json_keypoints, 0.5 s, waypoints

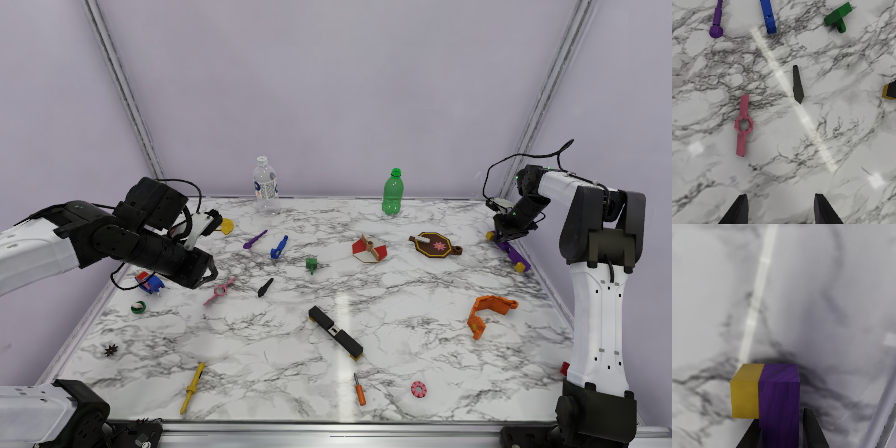R 525 -488 26, 24 7 -97, 26 -97 -1, 18. L 256 257 177, 47 -25 -85, -47 -88 0, 41. Camera -174 1 659, 77 -1 -64, 0 -100 1
{"right": {"points": [496.0, -497.1, 142.3, 520.0, -470.0, 26.4, 529.9, -506.7, 26.1]}, "left": {"points": [199.9, 286.6, 279.0, 241.4, 229.6, 177.1, 270.1, 283.9, 176.9]}}

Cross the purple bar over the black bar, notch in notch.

{"right": {"points": [491.1, -407.0, 177.7, 528.9, -387.8, 64.8, 540.6, -408.8, 67.7]}, "left": {"points": [199.2, 287.3, 278.1, 241.1, 229.6, 176.8, 269.9, 284.2, 176.3]}}
